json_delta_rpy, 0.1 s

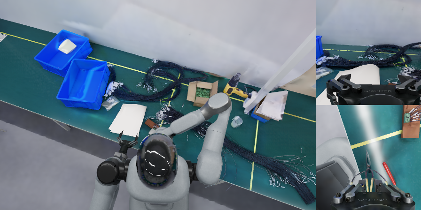R 196 -17 121, -1 -1 -100, 81 -59 0, 18. L 306 208 168, 95 -18 -24, -18 -98 1, 102. Camera -119 -12 1398, 46 2 -89, 3 -100 -1

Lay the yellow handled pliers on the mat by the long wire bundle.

{"right": {"position": {"x": -0.6, "y": -0.2, "z": -2.2}, "rotation": {"roll": -0.1, "pitch": 0.2, "yaw": -0.1}, "grip": 0.00}}
